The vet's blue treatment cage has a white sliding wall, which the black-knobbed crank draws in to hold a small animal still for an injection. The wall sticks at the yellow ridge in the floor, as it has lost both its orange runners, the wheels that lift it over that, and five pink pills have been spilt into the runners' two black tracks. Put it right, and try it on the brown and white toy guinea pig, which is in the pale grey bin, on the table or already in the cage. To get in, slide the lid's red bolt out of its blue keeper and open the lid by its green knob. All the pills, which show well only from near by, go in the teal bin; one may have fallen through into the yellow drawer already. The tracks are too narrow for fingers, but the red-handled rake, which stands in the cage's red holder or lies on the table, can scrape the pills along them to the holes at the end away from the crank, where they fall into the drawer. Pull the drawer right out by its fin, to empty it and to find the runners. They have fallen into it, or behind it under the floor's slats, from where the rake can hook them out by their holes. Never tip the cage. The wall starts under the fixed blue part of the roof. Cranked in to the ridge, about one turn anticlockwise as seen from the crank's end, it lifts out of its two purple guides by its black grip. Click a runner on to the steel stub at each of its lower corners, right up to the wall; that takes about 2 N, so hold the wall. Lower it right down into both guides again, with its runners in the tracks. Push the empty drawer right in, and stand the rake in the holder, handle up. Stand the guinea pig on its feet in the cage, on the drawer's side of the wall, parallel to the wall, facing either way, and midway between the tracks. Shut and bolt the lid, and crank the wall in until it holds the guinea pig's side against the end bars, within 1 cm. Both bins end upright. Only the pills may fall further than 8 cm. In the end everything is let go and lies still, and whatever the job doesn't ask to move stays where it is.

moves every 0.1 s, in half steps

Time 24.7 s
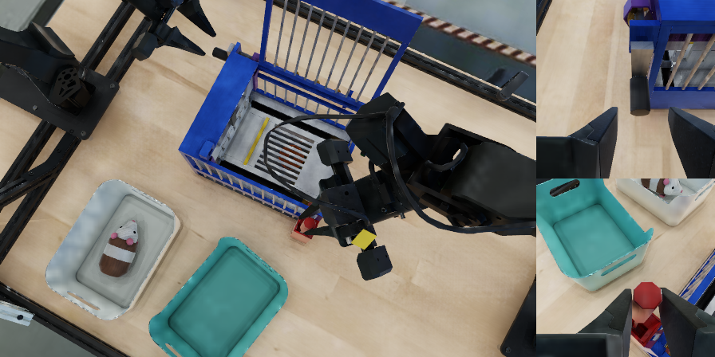C577 R514642263433572480471500596021 L477655340569565467457500410034

R500500500500500500512
hold
hold
hold
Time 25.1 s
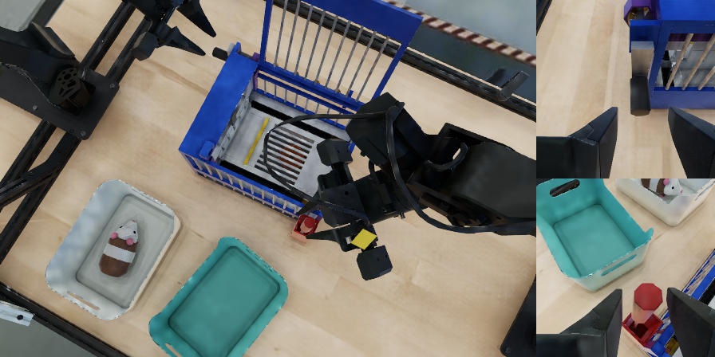C577 R514642263433572480471499596027 L477655340569565467457500410034

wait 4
R523478507 L514512493500500500493
R546456513 L529524486500500500493
R582484518500524504500 L532528484500500500493
R607528519499546507500 L527528487
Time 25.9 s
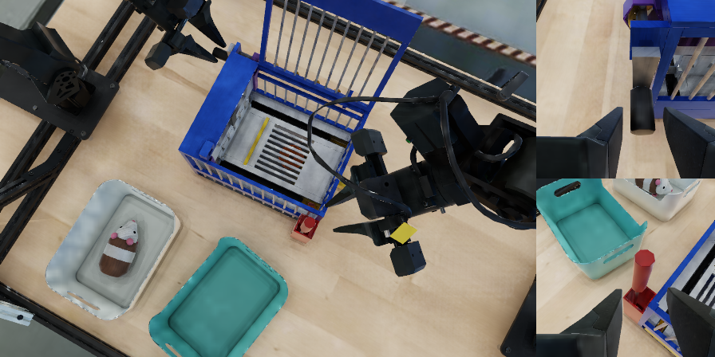C577 R526639265430570486480499598027 L482659337569565467457500410027

R592584533497560508500 L515516490500500500482
R560606551500560509500 L504506498500498500483
R533624559501556511506 L498500501500498500490
R522626565500556513506 L498502501500500500494
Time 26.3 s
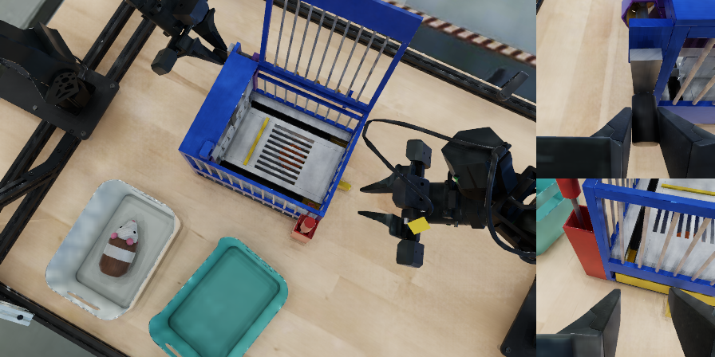C577 R538660275427566517521499598031 L484660336569564467457500410016

R514606556500548513500 L496500491500500500494
R513588545498540510500 L491500482500500500494
R504546527500522504500 L483486470
R502514508501508502500 L481474465
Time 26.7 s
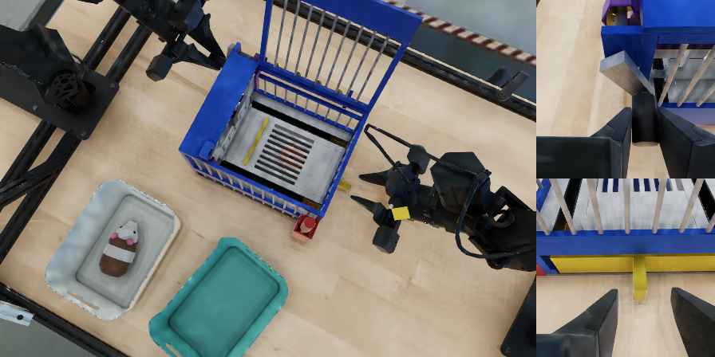C577 R540674283429562534543500590033 L482658332569564467457500410016

L488458475
L493454486
L503448505
L507452519
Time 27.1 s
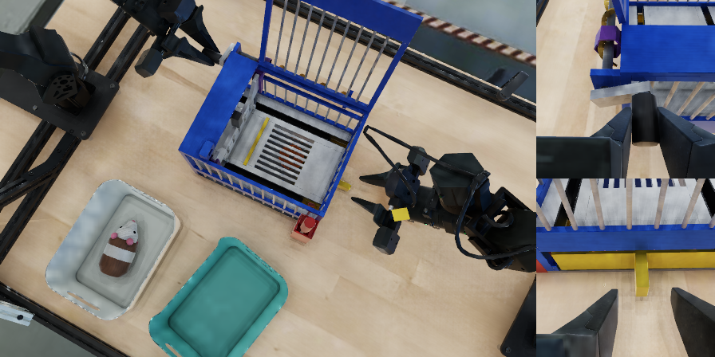C577 R540675282429562534543500590033 L481649331569564468458500409016

L514464533
L520478541
L522496545
L523510547
